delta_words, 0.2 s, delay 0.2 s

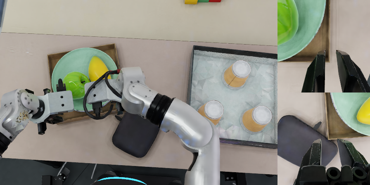R -49 816 229, -18 98 -4, -11 2 99, 22. L -206 843 198, 34 94 4, 20 -3 -98, 15. Camera 911, 0 95 30, 100 0 0

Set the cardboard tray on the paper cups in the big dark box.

R left 7 down 15 away 2 ccw 4 tipright 2 close 7 L right 0
